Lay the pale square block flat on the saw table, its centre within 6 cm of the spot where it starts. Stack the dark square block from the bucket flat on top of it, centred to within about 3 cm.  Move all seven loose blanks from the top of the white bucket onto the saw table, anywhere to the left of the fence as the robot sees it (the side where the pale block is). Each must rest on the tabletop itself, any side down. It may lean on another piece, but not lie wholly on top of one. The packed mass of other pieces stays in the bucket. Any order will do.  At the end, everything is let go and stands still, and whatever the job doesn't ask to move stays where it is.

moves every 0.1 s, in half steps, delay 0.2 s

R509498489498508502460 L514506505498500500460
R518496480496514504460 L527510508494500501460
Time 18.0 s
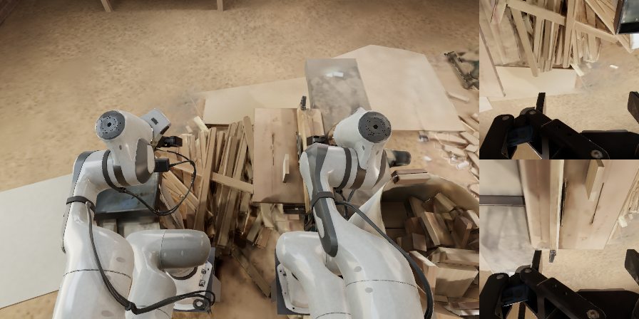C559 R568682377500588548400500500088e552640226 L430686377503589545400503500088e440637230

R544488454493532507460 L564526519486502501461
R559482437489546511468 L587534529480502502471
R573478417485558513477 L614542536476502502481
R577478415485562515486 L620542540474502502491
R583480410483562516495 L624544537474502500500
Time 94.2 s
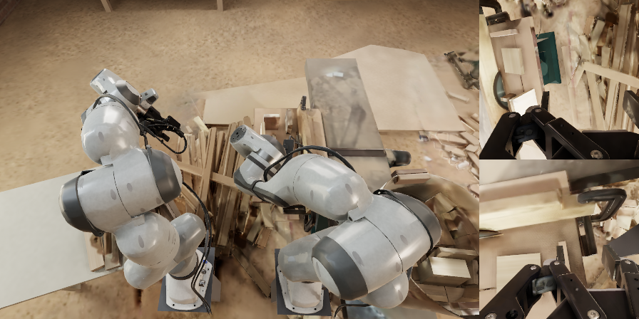C559 R543728364554584498480510402045e556613273 L431708399552585492416552515080e442611301

R590416454512528495500
R591414456511526493500
R590414454511526493500
R590416454513526493500
R591416456513526493500
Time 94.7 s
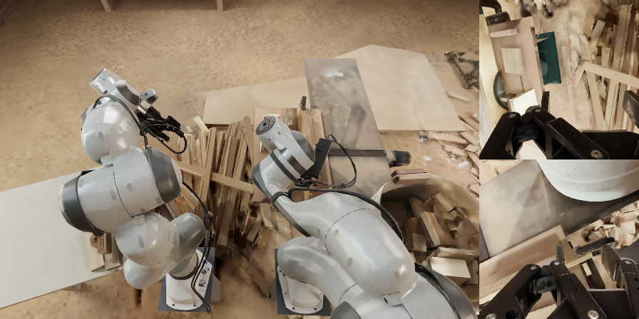C559 R569703352559581493455525414045e562624245 L431708399552585492416552515080e442611301

R592420454513530493500
R594426452513532493500
R600436451515536491500
R606444447517538488500
R610464444519542488500
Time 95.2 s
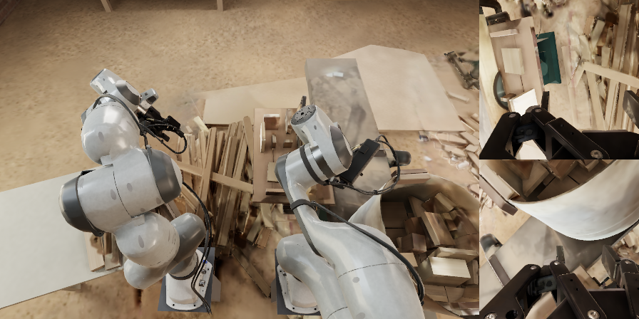C559 R594682340562578487435540436045e556635231 L431708399552585492416552515080e442611301

R614476444523546488500
R612500446525548488500
R610516448525548488500
R596546455517536490500
R587566462511526493500
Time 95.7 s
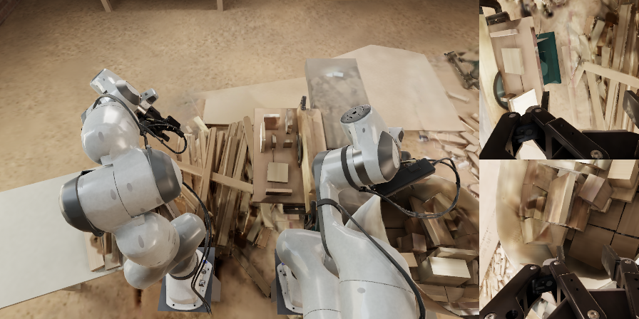C559 R620677327562575477422557474045e546638228 L431708399552585492416552515080e442611301

R566578472506512495500e502494504
R556578475e508498501
R535556485
R521538490
R508512495
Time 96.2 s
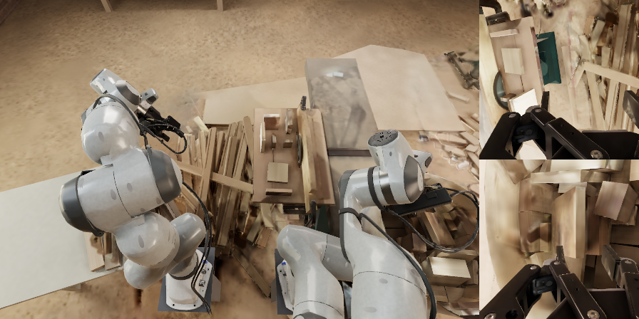C559 R640695318561574472421561491045e542636231 L431708399552585492416552515080e442611301

R502506498
hold
hold
R509512493500502500500
R521526486
R533540483
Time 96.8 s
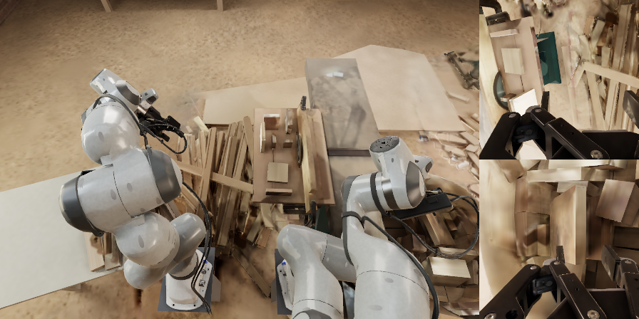C559 R641697318561574472422561491045e543636231 L431708399552585492416552515080e442611301

R535544483502500498500
R529536485
R523530488
R512512495500500500460
R504504498500500500460
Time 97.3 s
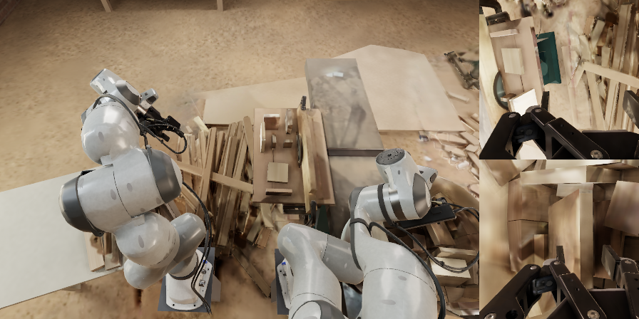C559 R649707313562574472422562492045e543633233 L431708399552585492416552515080e442611301

R500498500500500500460
R498500500500500500467e505506492
R498502498500500502475e505506492
R498502498500500502476
R498502498500500502476
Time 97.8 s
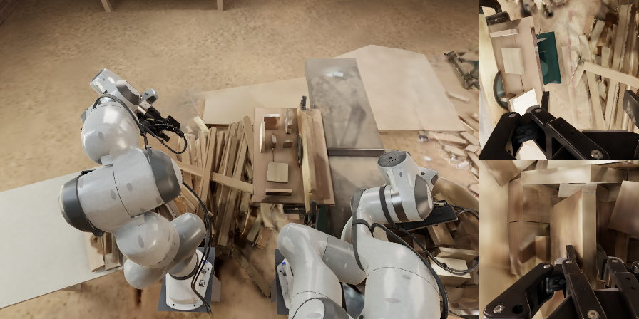C559 R650707313562574472422562492025e544633234 L431708399552585492416552515080e442611301

R498502498
R498502498
R498502498
R498504498
R498504500
R498504500
R498504500
R498504500
R504490500
R512478501
R520448504
R523428508500500496490
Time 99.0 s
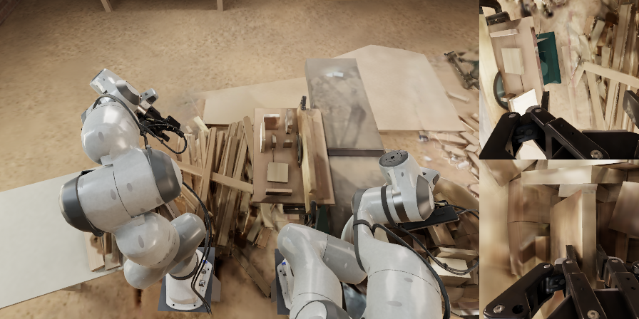C559 R650706313561574472422561492025e544633233 L431708399552585492416552515080e442611301

R515394515499502494480
R506372518499502492483
R494358525499502492483
R484366527499504492483
R454398548499504490490
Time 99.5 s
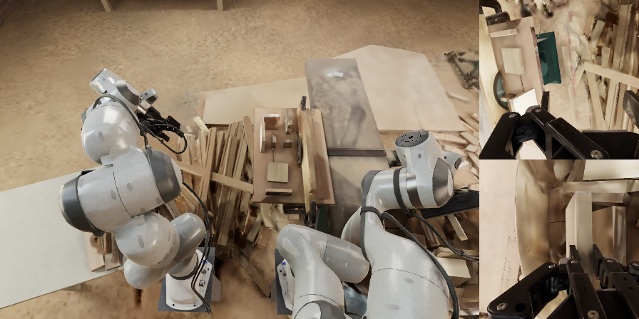C559 R652680316563573472423564493017e545632235 L431708399552585492416552515080e442611301

R431424564499504488490
R406462576499504488490
R398478577501504490490
R391488582501504490490
R391490582501506488490
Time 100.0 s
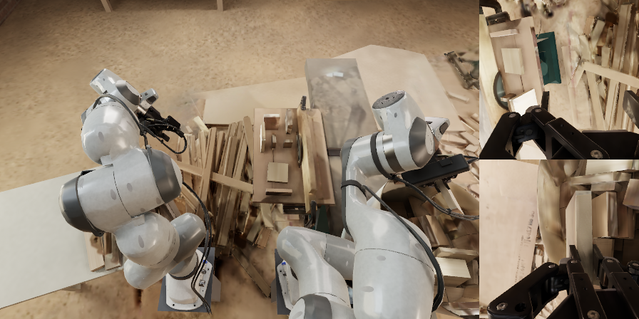C559 R636666329566568469427568495017e545628240 L431708399552585492416552515080e442611301

R393500582501506488490
R395508583501504490490
R395520581501504490490
R395526581501504488490
R398542579501506488490
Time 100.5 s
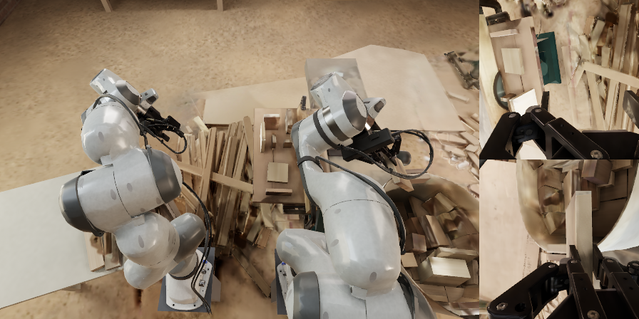C559 R604669351570563467433574498017e545619256 L431708399552585492416552515080e442611301

R400550579501506488490
R406560574501504488490
R408566574501504488490
R412572570503504488490
R412574572503504488490
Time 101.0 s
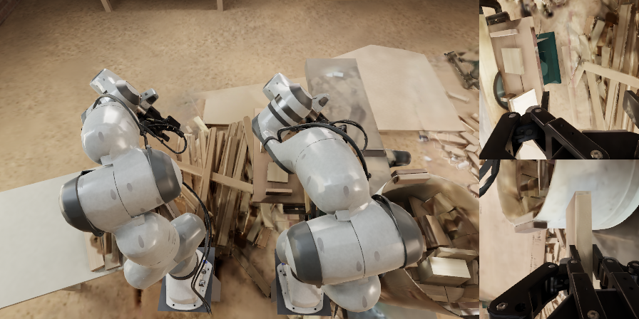C559 R579686369574556463440580500017e546613283 L431708399552585492416552515080e442611301

R410576570501504488490
R410576570501504488490
R412574574503504488490
R412576574503504488490
R414580570503504488490
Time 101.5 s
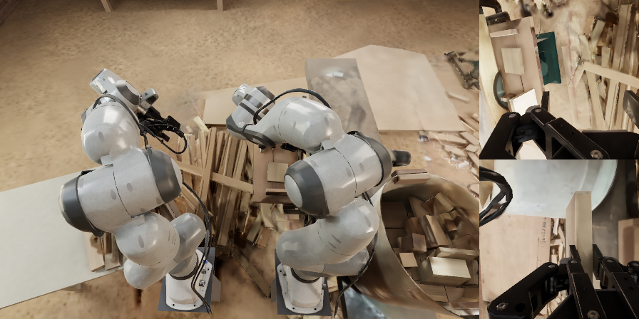C559 R559705383577549459447585502017e546616315 L431708399552585492416552515080e442611301

R418586569503504488490
R429598560503502490490
R438606554503502492490
R455616542503502494490
R465622535
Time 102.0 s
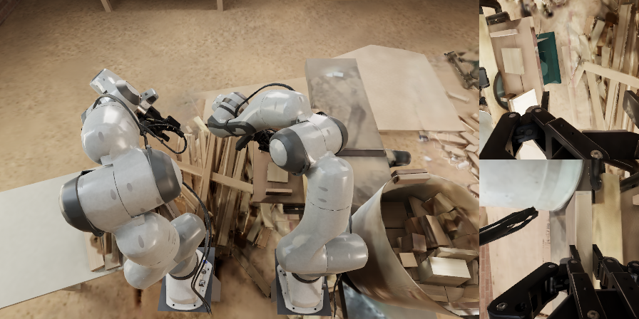C559 R539730397579542456455589504017e541637346 L431708399552585492416552515080e442611301

R480618526
R489606517504498498490
R495570512
R495544512
R495514512
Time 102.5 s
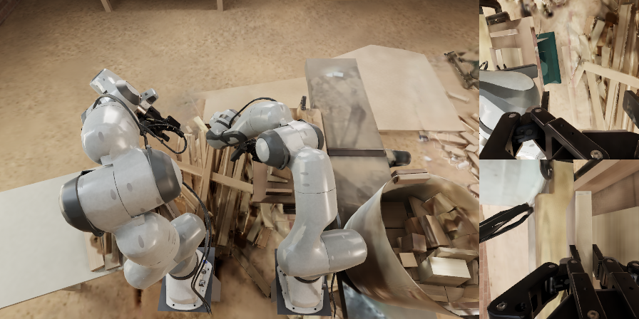C559 R533760401580540455457590504017e533657359 L431708399552585492416552515080e442611301

R497502510
R497500510
R497500510
R497500508
R497500508
R497500506
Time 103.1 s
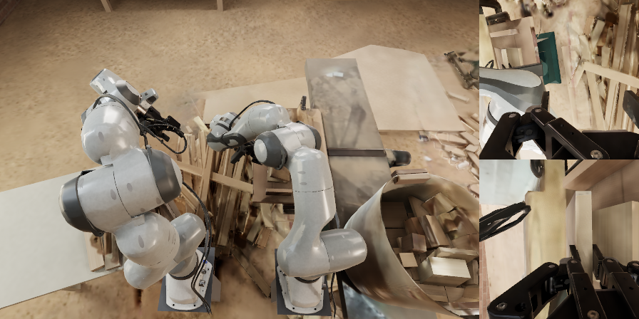C559 R533763401580540455457590505017e532660360 L431708399552585492416552515080e442611301

R498500504
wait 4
R498506502
R496512502498502500490
R496514502
R498512502
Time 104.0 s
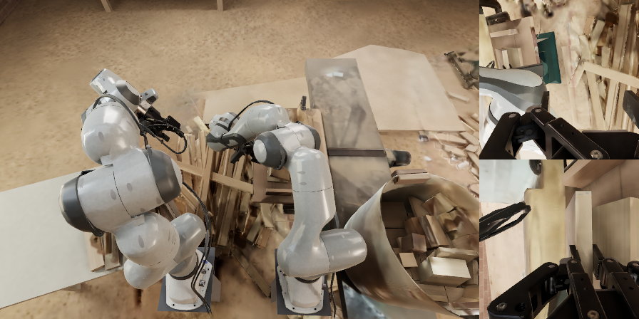C559 R533764402580541456457590505017e532661360 L431708399552585492416552515080e442611301

R498508502
R498506500
R500506500
hold
R500504500500500500521
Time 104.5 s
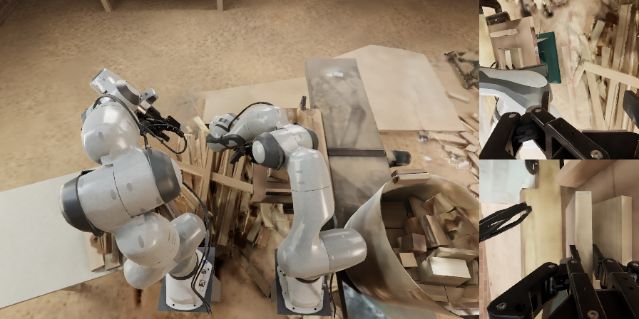C559 R532766403580540455458590505017e531664361 L431708399552585492416552515080e442611301

R500504500500500500521
R486504501500500500521
R472500504500500500513
R460498503500500500505
R462498503
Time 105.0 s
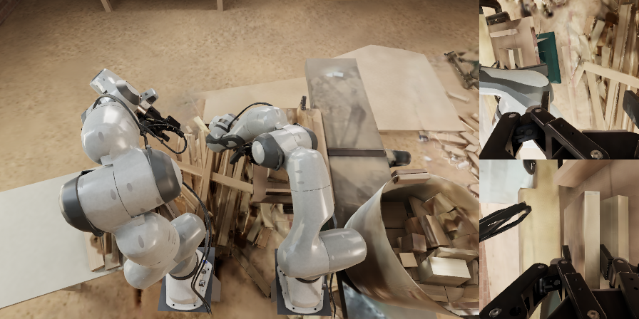C559 R530767403580540456457590505038e530665361 L431708399552585492416552515080e442611301

R480500502
R494498501
R502498498
hold
hold
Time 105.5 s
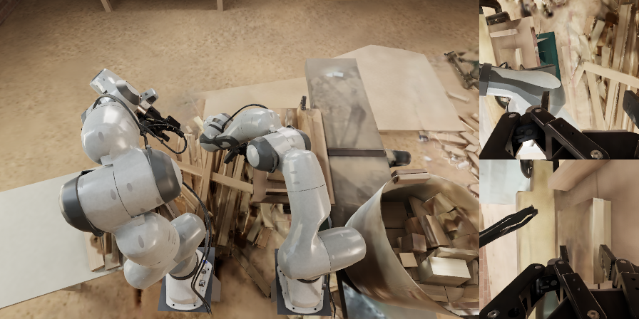C559 R525767404580540456458590505038e527668361 L431708399552585492416552515080e442611301

hold
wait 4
R498486500
R498472502
R496440502
R494418503
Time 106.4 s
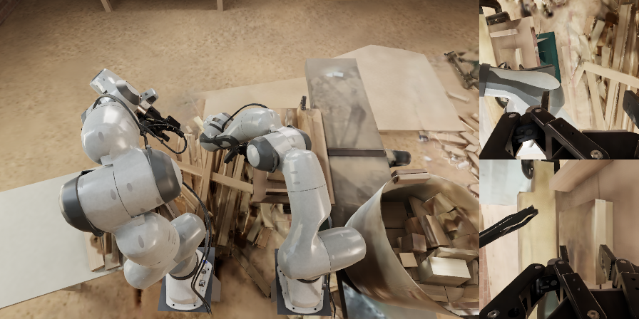C559 R525765404580540455458590505038e527666360 L431708399552585492416552515080e442611301

R498392498
R503380494502502500500
R524378478504508502500
R541384466506512503500
R566402450512516505500
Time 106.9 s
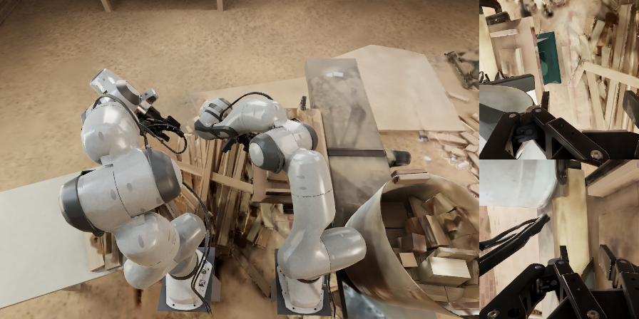C559 R525740403579541455458590507038e530651354 L431708399552585492416552515080e442611301

R575416439517518507500
R584432428517520507500
R588436426519522508500
R588442428519524508500
R588438426519524508500
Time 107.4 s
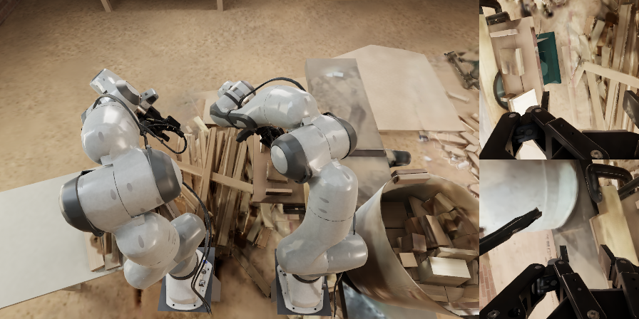C559 R545713387567551447456586528038e543625330 L431708399552585492416552515080e442611301

R588438428519522506500
R586438430519522506500
R586438430519522508500
R586436430519524508500
R590438430519524508500
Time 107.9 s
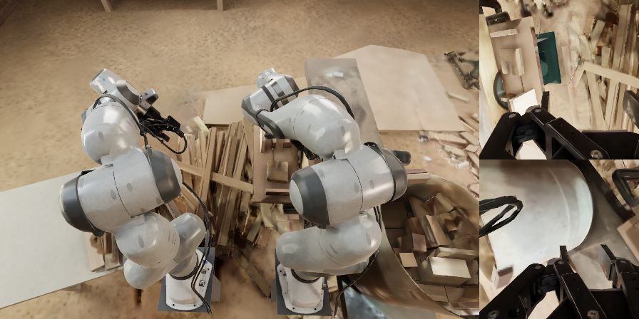C559 R566698370553563444460577549038e549612301 L431708399552585492416552515080e442611301

R590442430519522508500
R592448430519522506500
R594454428519522506500
R598464425517522507500
R602468425517522507500
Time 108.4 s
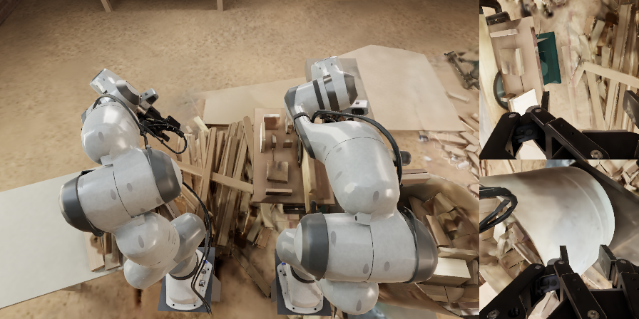C559 R592681349534578447470563572038e549613272 L431708399552585492416552515080e442611301

R604478423516522505500
R604486423518522504500
R606498423519520506500
R608502422517520507500
R608506422516520505500
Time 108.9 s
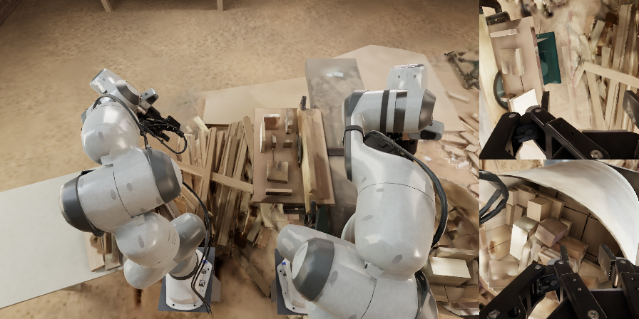C559 R616676331519587454482549585038e547617259 L431708399552585492416552515080e442611301

R606506425516522505500
R606506423516522505500
R608506422515520507500
R602518429512518505500
R592532432512518505500
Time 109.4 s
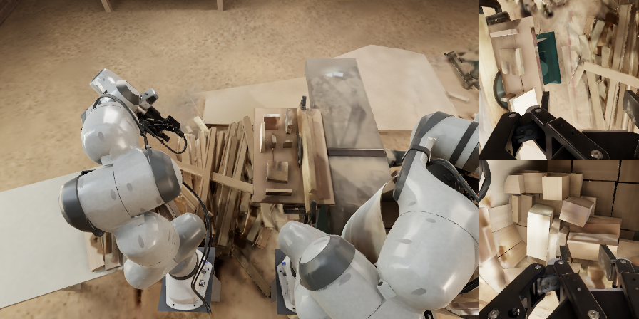C559 R643678310505594467499534594038e548618256 L431708399552585492416552515080e442611301

R564558448508512503500
R541574460506508503500
R517562482
R509542489
R504512496
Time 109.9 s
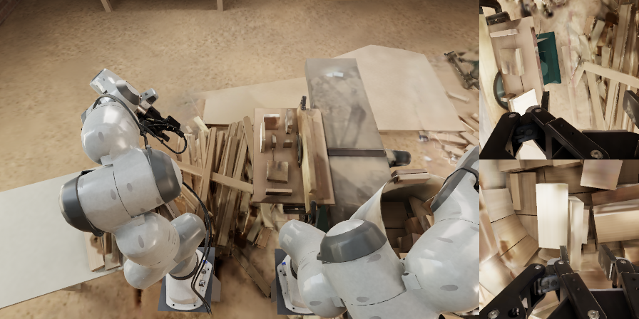C559 R660691295498597475509525596038e553616260 L431708399552585492416552515080e442611301

R504502498
R504496498
R502496498
hold
hold
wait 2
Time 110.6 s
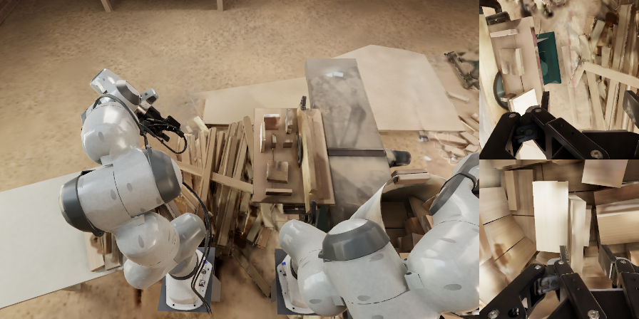C559 R660695294498597475509525596038e554616260 L431708399552585492416552515080e442611301

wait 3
R502518496
R501534492
R501554488
R501558486
R501548488
R503538490
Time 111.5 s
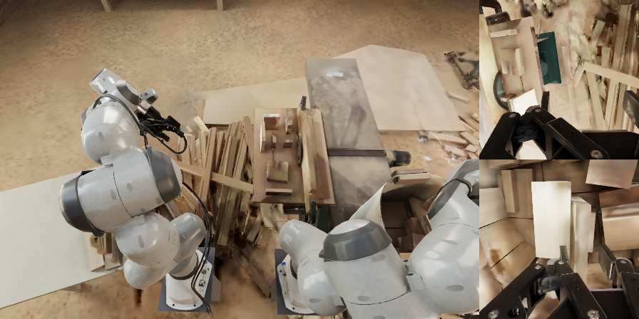C559 R660703292498597475509526596038e554616260 L431708399552585492416552515080e442611301

R504518496498500500462
R504508500498500500462
R502500502500500500464
R502500500500500500474
R500502500500500500483
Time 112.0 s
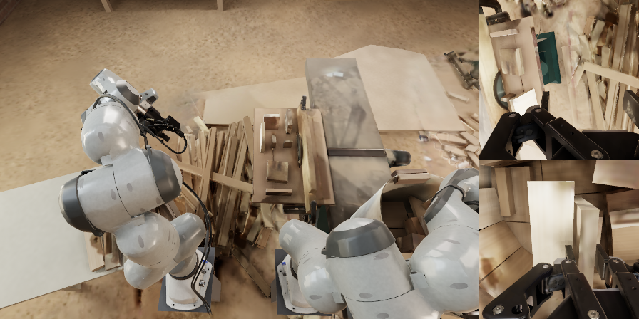C559 R660708291498596474509526596022e554616260 L431708399552585492416552515080e442611301

R500502500500500500483
R500502500500500500483
R500488504
R501474508
R501444514
R499428516
R500400520502500502490
R500384522504500502490
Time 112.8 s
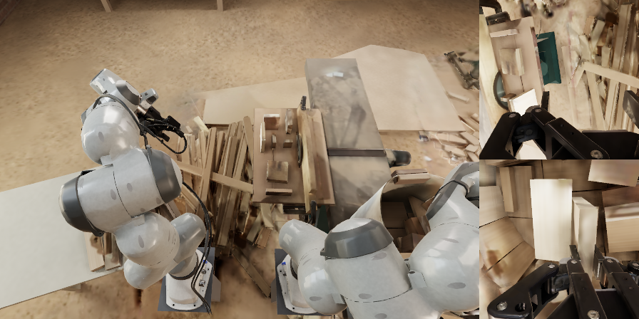C559 R661699293498596474510526596017e554616261 L431708399552585492416552515080e442611301

R496366526
R492368529504498502490
R474390548
R457412562504498502490
R431452584
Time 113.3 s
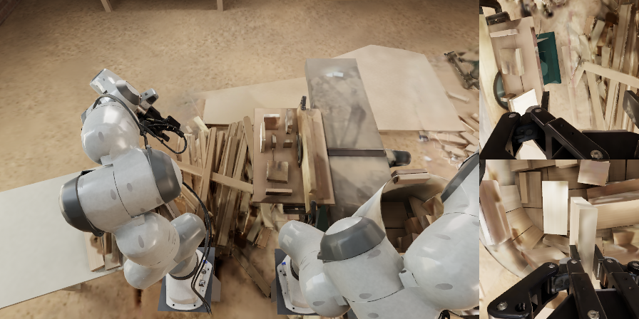C559 R659668300498597477508523597017e554615262 L431708399552585492416552515080e442611301

R416476592506500499490
R406496597
R406500597506498499490
R406500597
R408500598506500499490
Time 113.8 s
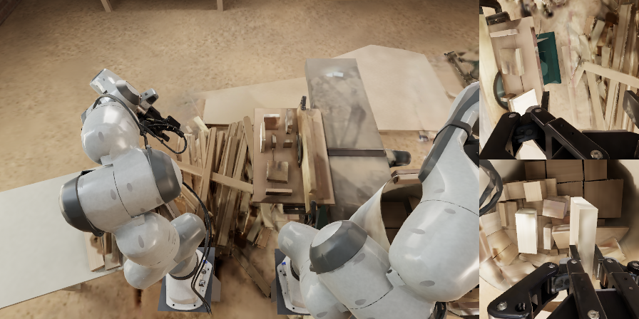C559 R641661322499598480507520598017e552615261 L431708399552585492416552515080e442611301

R406500597506500499490
R408500596506498499490
R408508596506498501490
R410514598
R412526596504500500490
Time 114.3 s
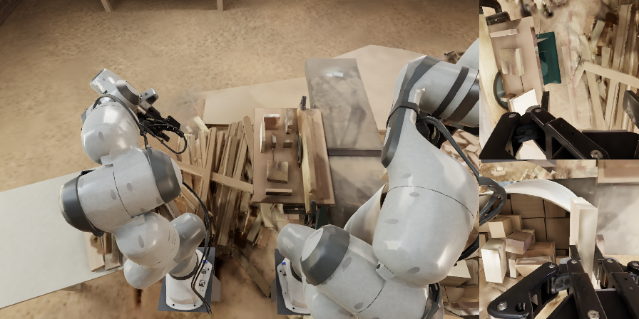C559 R616661347499599485505515599017e550615263 L431708399552585492416552515080e442611301

R412534596506500499490
R414546592506500499490
R417554588506498499490
R419564587
R421570585506500501490
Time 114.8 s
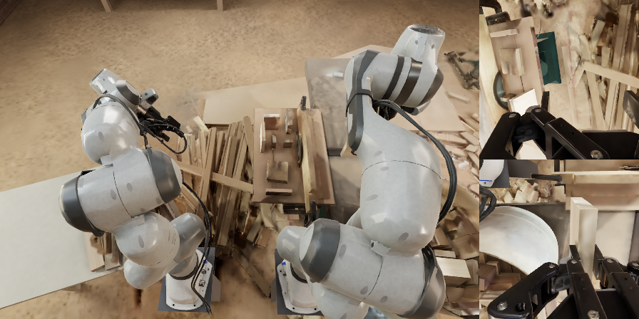C559 R593670372500599489504511599017e551613269 L431708399552585492416552515080e442611301

R427578581
R429580579506498499490
R429582579
R427582579506500499490
R429582579506500501490
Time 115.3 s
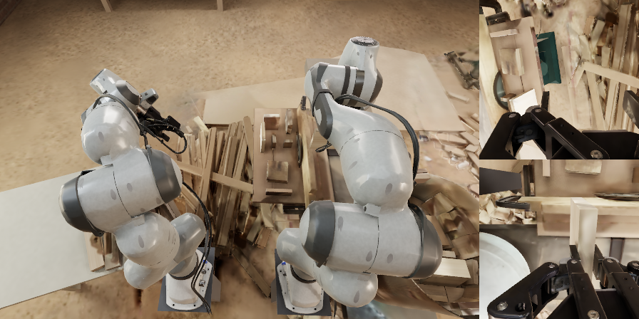C559 R572692395500600493503507600017e552611282 L431708399552585492416552515080e442611301

R429582579506498501490
R432586574504498500490
R434590574504500500490
R445602563
R453610554504500500490
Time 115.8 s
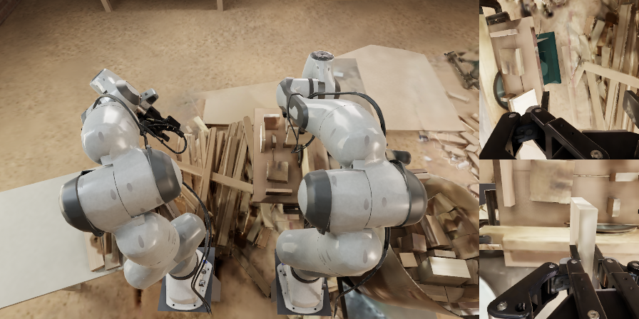C559 R553715414500600497502503600017e554612302 L431708399552585492416552515080e442611301

R467620541
R475624532
R487616517
R495604510
R500568504
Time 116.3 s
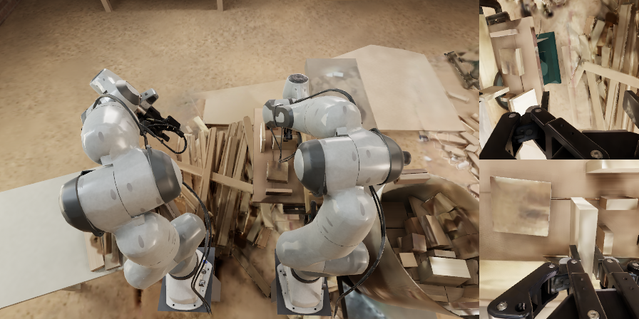C559 R545743423500600498501502600017e554617321 L431708399552585492416552515080e442611301

R500542504
R500512504
hold
hold
hold
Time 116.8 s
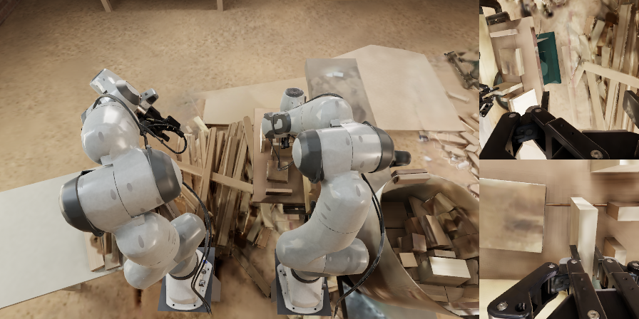C559 R545757424500600499502501600017e555622330 L431708399552585492416552515080e442611301

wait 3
R500506500502498500490
R498512498
R498516498
R500514500
R502510502
R500508502
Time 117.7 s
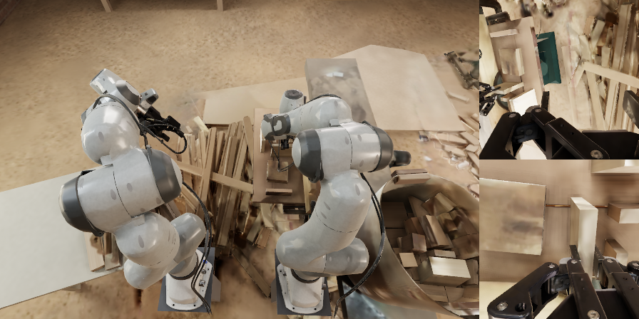C559 R545759424500600500501500600017e555622331 L431708399552585492416552515080e442611301

R498506502
R498502500
R500502500500500500521
R500502500500500500521
R500502500500500500521
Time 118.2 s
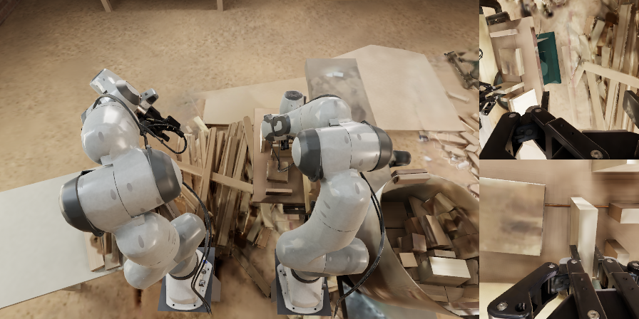C559 R545760424500600500501500600017e555623331 L431708399552585492416552515080e442611301

R500502502500500500513
R500502502500500500505
hold
hold
hold
